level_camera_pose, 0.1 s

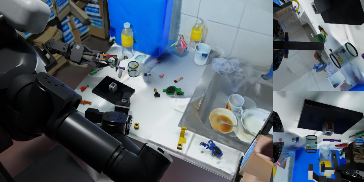R -35 962 797, 14 40 90, 11 -91 39, 17. L -130 912 960, 96 25 -15, 26 -55 79, 16. Camera 1068, 0 76 65, 100 0 0
R491740449514540590511409539017 L468728490596525485526445579016

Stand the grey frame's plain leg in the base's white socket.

R491741449514541590511409540017 L469729484589529464544471585000
